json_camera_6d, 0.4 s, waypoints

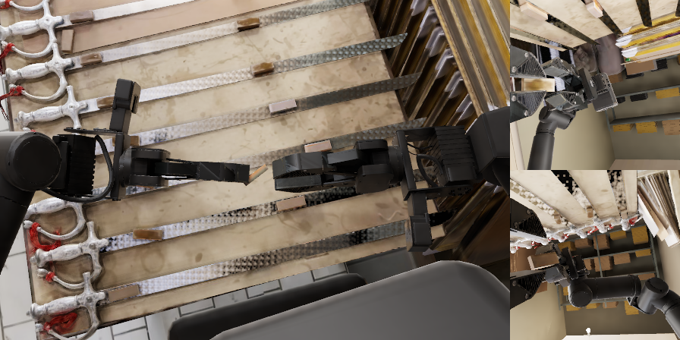R 36 7 681, -99 10 7, -10 -40 -91, 40. L -20 5 682, 100 6 0, 0 -5 -100, 17. Camera 802, 0 -25 -97
{"right": {"position": [0.036, 0.007, 0.681], "rotation": [0.060, 0.913, -0.403, -0.100, -0.396, -0.913], "gripper": 0.040}, "left": {"position": [-0.020, 0.005, 0.682], "rotation": [0.059, -0.997, 0.047, 0.004, -0.047, -0.999], "gripper": 0.017}}

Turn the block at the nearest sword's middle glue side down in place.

{"right": {"position": [0.024, 0.003, 0.673], "rotation": [0.101, 0.945, -0.311, -0.047, -0.308, -0.950], "gripper": 0.040}, "left": {"position": [-0.020, 0.001, 0.674], "rotation": [-0.030, -0.987, 0.157, -0.004, -0.157, -0.988], "gripper": 0.002}}
